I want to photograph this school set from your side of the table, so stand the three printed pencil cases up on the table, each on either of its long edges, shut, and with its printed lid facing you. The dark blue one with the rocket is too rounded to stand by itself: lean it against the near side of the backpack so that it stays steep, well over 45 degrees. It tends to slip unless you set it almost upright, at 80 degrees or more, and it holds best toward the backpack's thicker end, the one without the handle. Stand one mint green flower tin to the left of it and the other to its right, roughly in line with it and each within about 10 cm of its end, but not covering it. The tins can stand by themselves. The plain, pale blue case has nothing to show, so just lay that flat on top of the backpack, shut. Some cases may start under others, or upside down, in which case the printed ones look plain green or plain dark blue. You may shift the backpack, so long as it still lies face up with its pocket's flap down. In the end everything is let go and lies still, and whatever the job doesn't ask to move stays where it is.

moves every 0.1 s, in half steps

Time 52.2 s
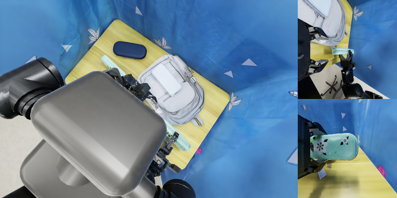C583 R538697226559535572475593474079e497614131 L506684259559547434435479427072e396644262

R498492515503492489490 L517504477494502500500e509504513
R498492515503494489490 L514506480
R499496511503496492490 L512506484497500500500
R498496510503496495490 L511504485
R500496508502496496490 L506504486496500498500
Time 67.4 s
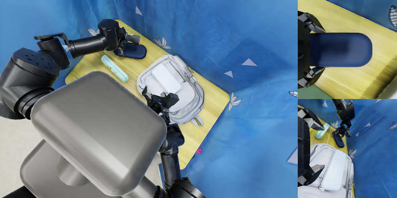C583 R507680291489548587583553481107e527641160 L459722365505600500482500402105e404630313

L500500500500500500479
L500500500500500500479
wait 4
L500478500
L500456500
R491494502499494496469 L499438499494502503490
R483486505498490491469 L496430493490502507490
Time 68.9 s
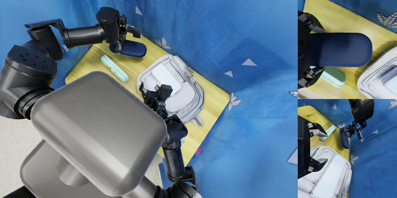C583 R500676294482556581591541492076e532644170 L458700356495598479484479404105e402622320

R475478523494478481500 L500454455477498513490
R480472523499482487500 L502464469484500509490
R483472523498482486500 L503468468483502508490
R476476519494476481500 L498462450474500513490e514466530
R483474520499482487500 L502470466484500509490e513466529
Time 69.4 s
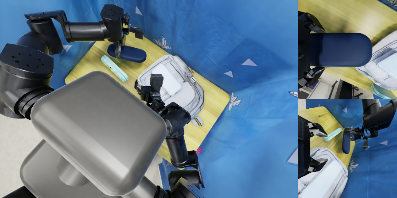C583 R495672297476563574596529507076e535647183 L458693344487591460488458410105e405618325

R485474516499482487500 L502468472485504511490
R477478507495476483500 L501464450475504514490
R485478511499484487500 L505476466484502509490
R487478506501482486500 L506478465483504508490
R480480496497474481500 L504472445474506513490
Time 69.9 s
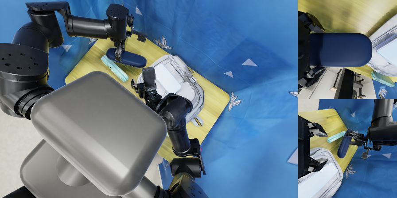C583 R490667298472568568596517523076e538647196 L459686334479580445491442419105e409613330

R479470497500470479500e539478570 L503468446474508516490
R481468493500470479500e546472569 L507470448474510516490
R489474485501470475500 L507474448475510517490
R487472482504470478500 L508476449475512517490
R483472472505470479500 L508478449475514517490
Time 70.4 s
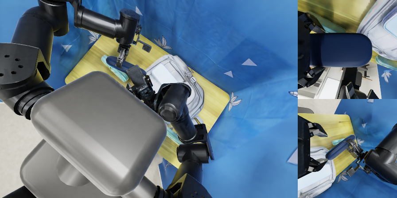C583 R485660294468575558588500548076e544642211 L460679318463559428496422438105e420605336

R486474470504472478500e555456550 L508480449476514519490
R492482467506472476500e560448549 L509482447478514520490
R500490473506474476500 L508482452481514517490
R498492477502482485500 L507488469487510512490
R496498490502488490500e531466523 L504488478491506508490
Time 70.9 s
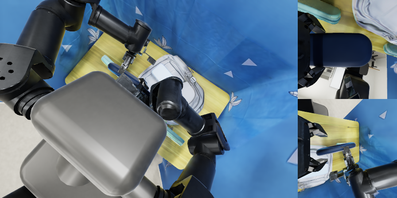C583 R482656286468578553572484567076e554632222 L462674304447536423503411455105e436601337

R497504494503490492500e534464520 L503488476493504507490
R504506496502492490500 L504488475491504505490
R502504496502494493500 L504488478493504504490e530482500
R499504499500494494500e523470517 L502490485496504504490e530478500
R497502497499496496500e529462520 L503492495
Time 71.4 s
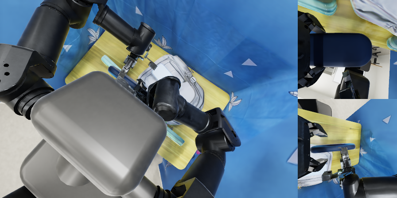C583 R481656284469579552567480571076e560626226 L462671299444529423506408460105e442598337

R504502499500496494500 L502496493497502503490
R504504499502496496500 L502494487494502503490
R501504499e522468513 L502494487e526482499
R500504497500496497500e526458517 L502494487497502503490e530478500
R507504499500498494500 L503496503
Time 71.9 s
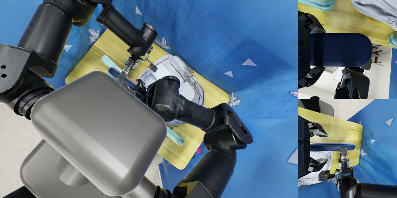C583 R481657284469580551564478573076e564619229 L462670296442526423508407463105e446595337

R504502502
Re507488505
Re507490505
hold
hold
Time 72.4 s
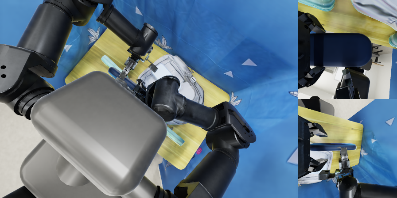C583 R481657284470580552564477573076e565617230 L463670296442526423508408463105e446595337

hold
hold
R485522513500500497500
R473544527499498496500
R469540517e484492530
R476536516e492486524 Le518482500
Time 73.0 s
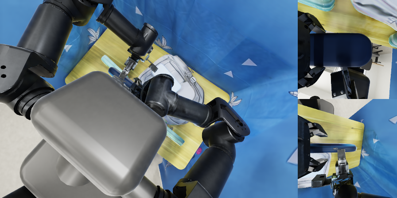C583 R477664288471581551564477574076e562618234 L463670296442526423508407464105e447595337

R487540525 Le523478498
R489532518 L500500506
R490522509
R493510504500500500460
R496504498500500500460 Le513488499
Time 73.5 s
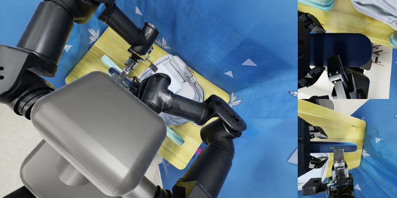C583 R475670292471581551563476573055e560618236 L463670296442526423508407463105e449593337

R496500498500500500460 Le513488499
R497500500500500500471e501492507
R499500501500500500479e503492506
R500500500500498500479
R500500500500500500480
